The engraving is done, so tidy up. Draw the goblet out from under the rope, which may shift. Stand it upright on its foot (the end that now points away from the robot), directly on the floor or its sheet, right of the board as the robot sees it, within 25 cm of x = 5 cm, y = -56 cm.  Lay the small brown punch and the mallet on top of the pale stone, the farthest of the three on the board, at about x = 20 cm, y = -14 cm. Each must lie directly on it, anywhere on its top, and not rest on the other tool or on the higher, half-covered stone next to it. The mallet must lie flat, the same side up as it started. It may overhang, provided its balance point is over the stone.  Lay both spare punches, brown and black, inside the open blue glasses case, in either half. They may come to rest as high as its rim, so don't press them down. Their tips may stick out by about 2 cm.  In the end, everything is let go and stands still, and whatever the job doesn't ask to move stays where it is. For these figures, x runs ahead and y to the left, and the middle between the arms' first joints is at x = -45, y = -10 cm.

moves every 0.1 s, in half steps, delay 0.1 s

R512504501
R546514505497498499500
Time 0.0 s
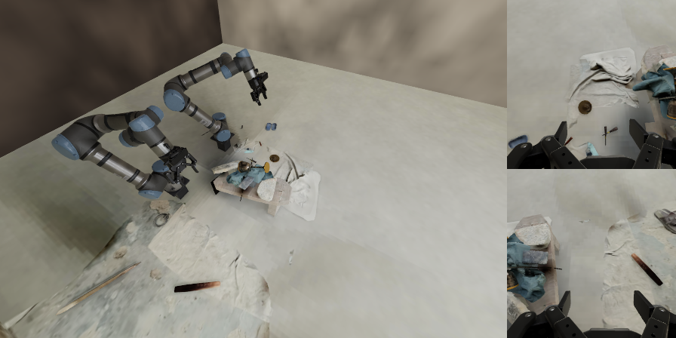C553 R430672362542587475449500414088 L521670518543587477450501413088

R597532513494498497500
R655554529490496494500
R710578557486494491500
R753602591485492488500
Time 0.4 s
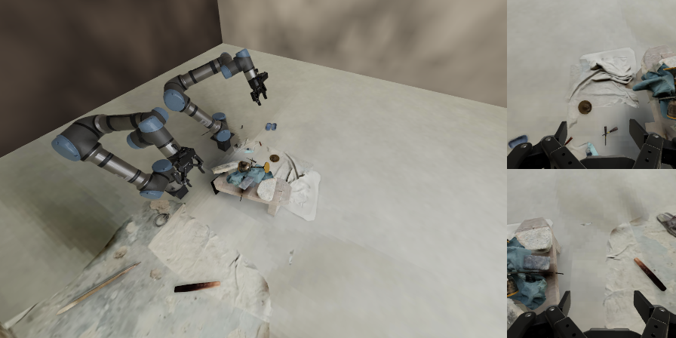C553 R440675364543586473449499414088 L521670518543587477450501413088

R705584582487494489500
R717600617487492484500
R718616652488492481500
R670594630490492485500
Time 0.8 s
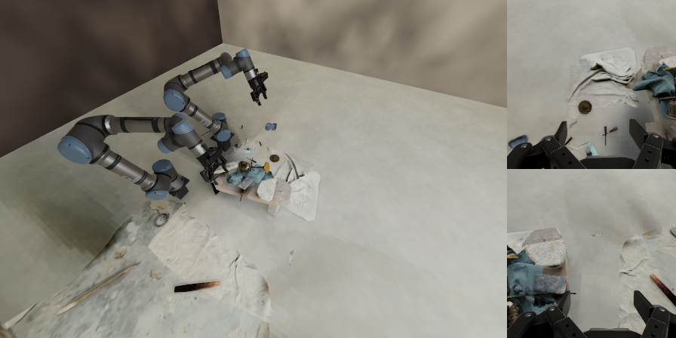C553 R471687376549582469452496412088 L521670518543587477450501413088

R674610664490492481500
R664620692491490478500
R625598660492492481500
R615606681493492479500
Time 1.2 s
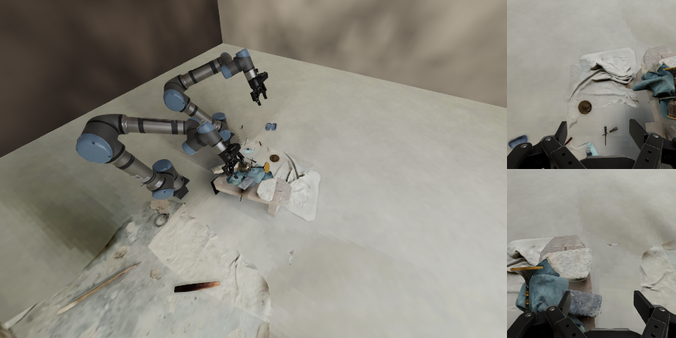C553 R490699393555577468455496411088 L521670518543587477450501413088

R595606690494492476500
R581606693496492475500
R561596678497492477500
R540576641500492482500
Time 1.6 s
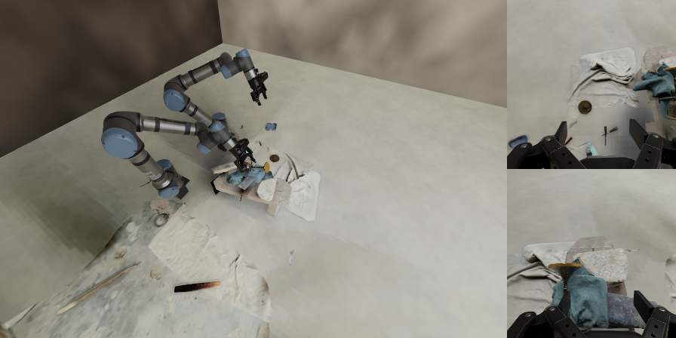C553 R502711415563570468457498410088 L521670518543587477450501413088

R522550594501494488500
R511530555501496493500
R506516529
R503508514
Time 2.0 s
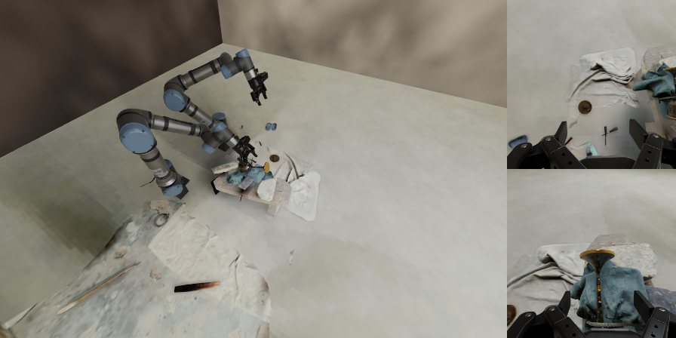C553 R506719428568566470460500408088 L521670518543587477450501413088

R501504506
R502502504
hold
hold
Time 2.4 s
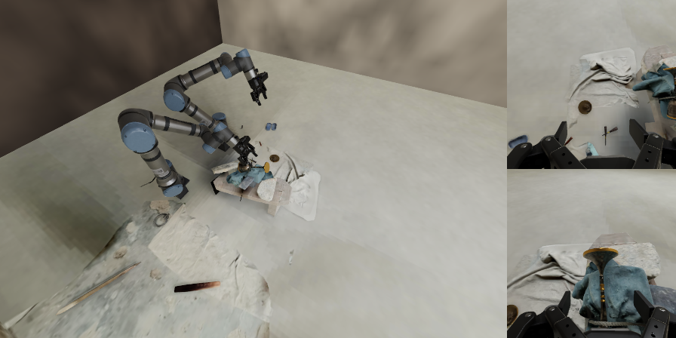C553 R506719429569566470460500408088 L521670518543587477450501413088

R504510498500500500460
R506516495500500500460
R507522492500500500460
R506522490
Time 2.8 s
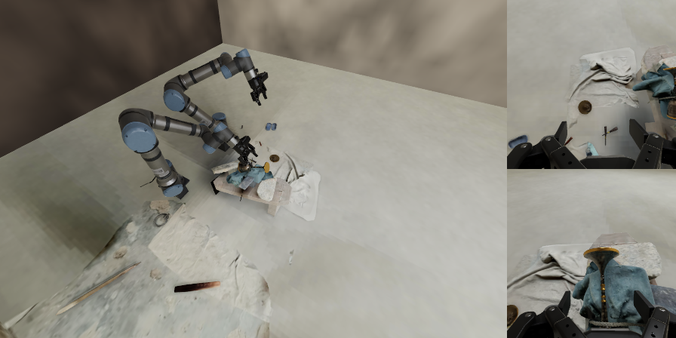C553 R507720429569566470460500408080 L521670518543587477450501413088

R506524490498498501460
R506522490498498501470
R507522492500498500479
R507522492500498500479
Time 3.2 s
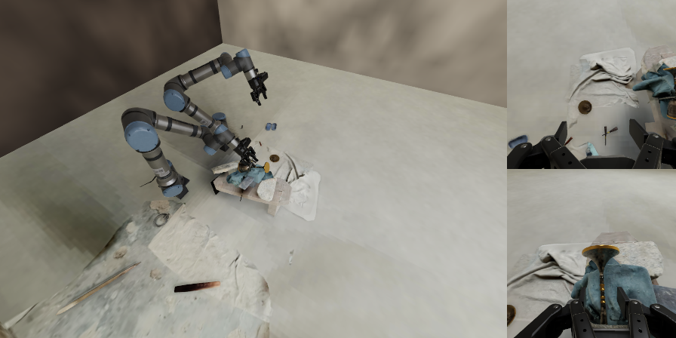C553 R507722428569566470460500408041 L521670518543587477450501413088

R507520492500500500492
R505518493
R505518493
R506516495
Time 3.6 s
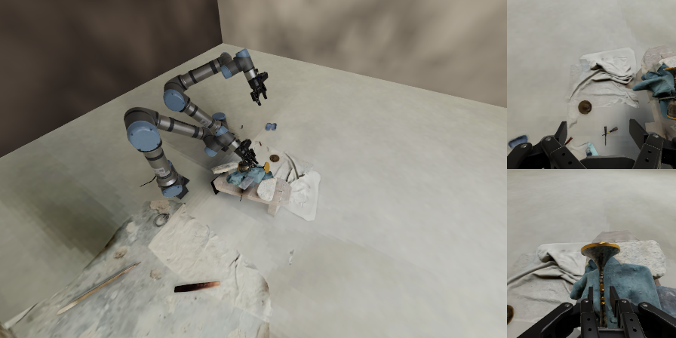C553 R508725427569566471461500408027 L521670518543587477450501413088

R504516495
R504514495
R504512495
R503510496
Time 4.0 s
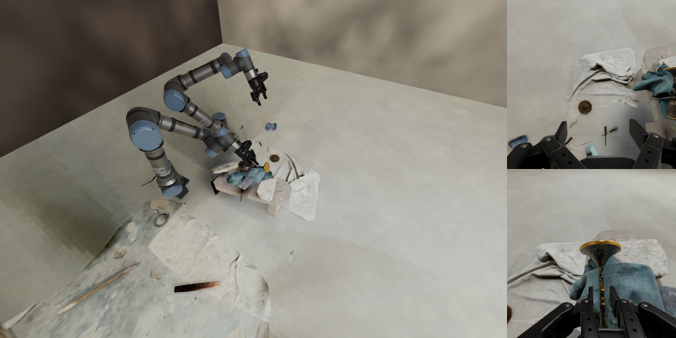C553 R509726427569566470461500408027 L521670518543587477450501413088

R503510496
R503510496
R503510496
R503510496
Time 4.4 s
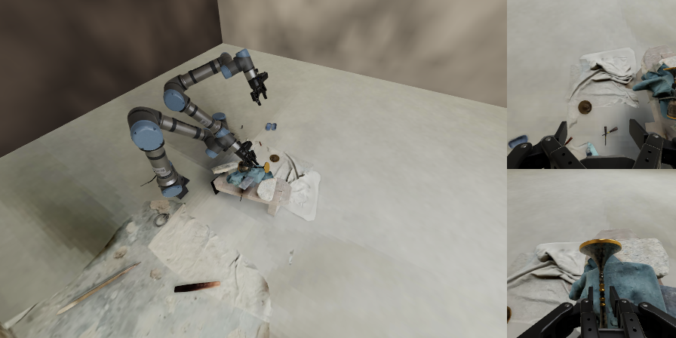C553 R509727427569566470461500408027 L521670518543587477450501413088

R503510496
R503510496
R503508496
R503508496
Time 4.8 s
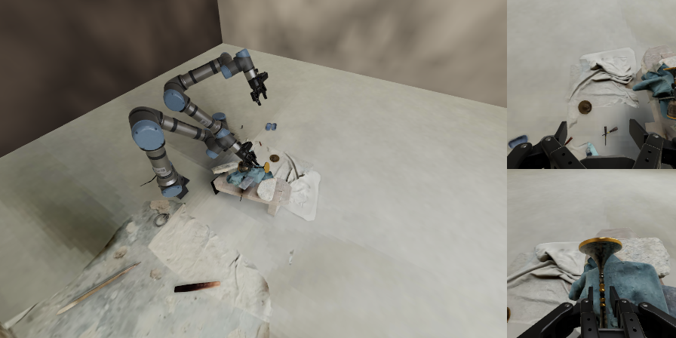C553 R510728427569566470461500408027 L521670518543587477450501413088

R504508498
R504508498
R504508498
R502506499
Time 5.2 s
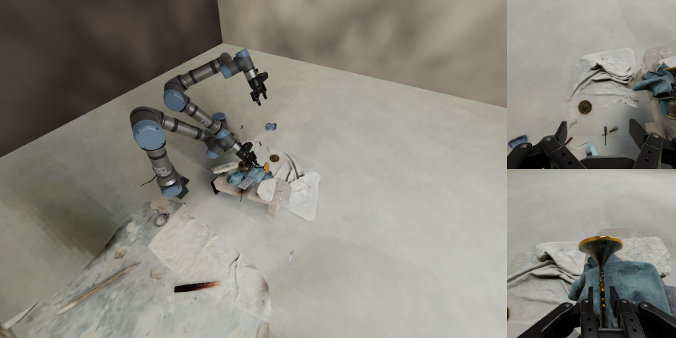C553 R510729426569566470461500408027 L521670518543587477450501413088

R501504497
hold
hold
hold
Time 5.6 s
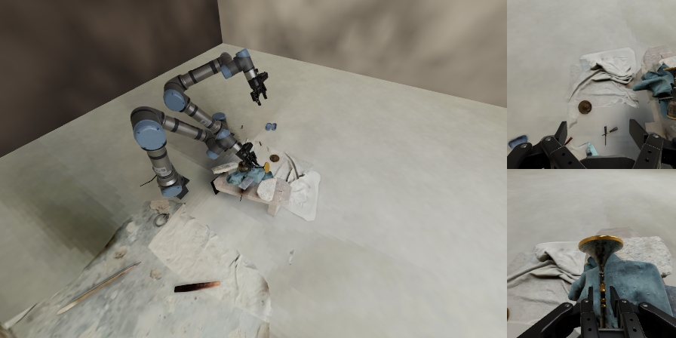C553 R510730426569566470461500408027 L521670518543587477450501413088

R499502498500500500474
R499502498500500500474
R500502500501500502474
hold
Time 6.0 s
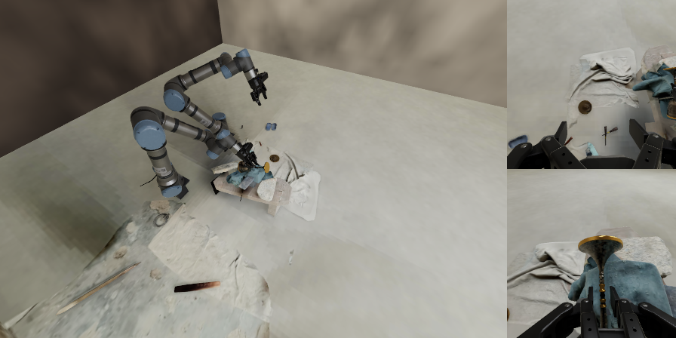C553 R510730426569566470461500408019 L521670518543587477450501413088

R500500500500500500488
R500500500500500500491
R500500500500500500491
R500500500500500500491
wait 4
R500474500
R500446500
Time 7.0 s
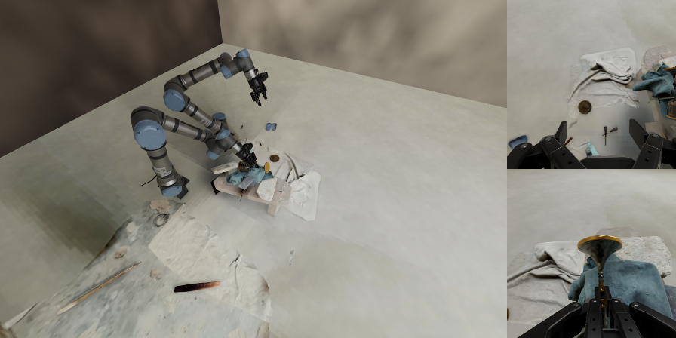C553 R510730426569566471461500408010 L521670518543587477450501413088

R496418493
R494396488
R481384465504500507491
R471378445507500514491
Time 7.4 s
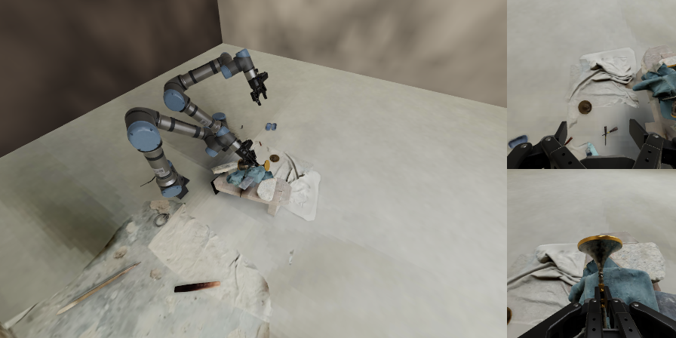C553 R510722425569566470461500408010 L521670518543587477450501413088

R458380420509500522491
R445384400512500528491
R438388386513500529491
R432392380514500531491
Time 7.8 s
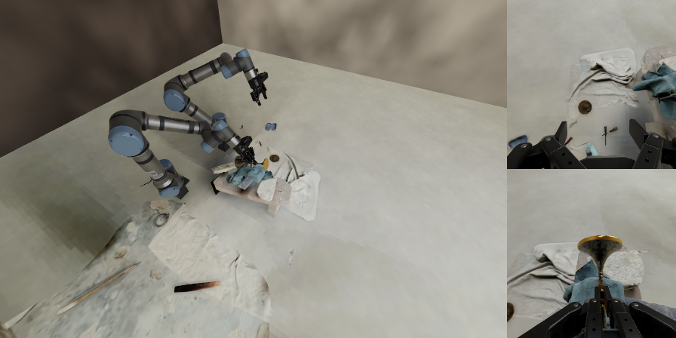C553 R506709417563573473461500408010 L521670518543587477450501413088

R430392374514500531491
R430392374515500533491
R434402383513500529491
R441410396514500527491
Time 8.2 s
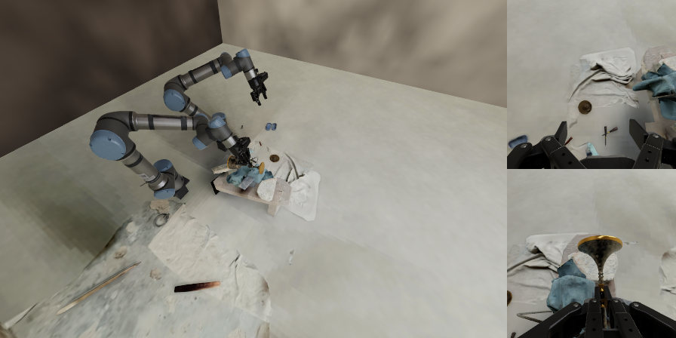C553 R498697402552582477461499408010 L521670518543587477450501413088

R457434426509500518491
R470456452506500511491
R482472474503500505491
R491484487
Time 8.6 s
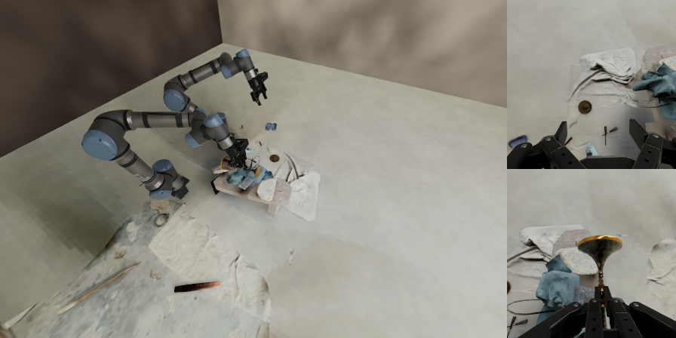C553 R492688392544588481461500408010 L521670518543587477450501413088

R496490493
R499492498
R499494498
R500494500
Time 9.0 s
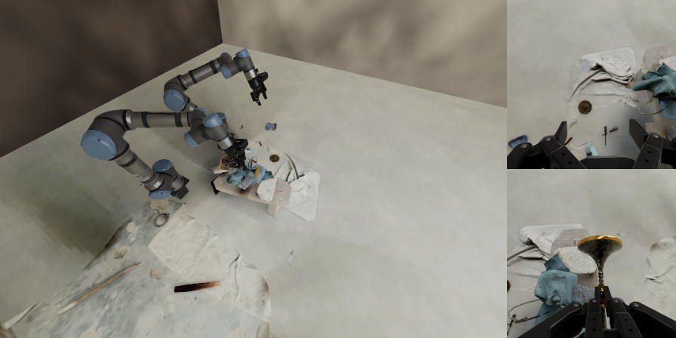C553 R491687391544588481461500408010 L521670518543587477450501413088

R500494500
R500494500
R500494500
R500496500
R500496500
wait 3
R500510491500500504491
R498546470499502516491
R490600433500506534491
R475666391501510558491
R446728350506514580491
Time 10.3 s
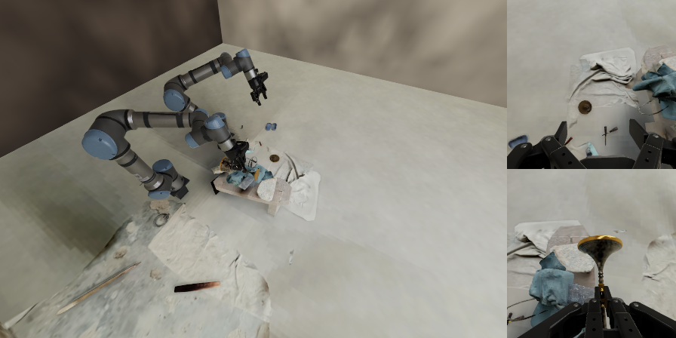C553 R491692387538590480460497408010 L521670518543587477450501413088

R448694371507512569491
R414728349514516583491
R428668389512512562491
R387708367523518578491
